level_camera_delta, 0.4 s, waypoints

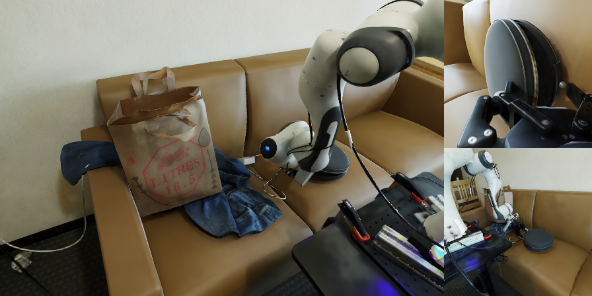R 414 736 738, 67 61 42, -49 79 -36, 82. Camera 802, 4 67 74, 100 -6 0

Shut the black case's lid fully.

R499524508504497484500
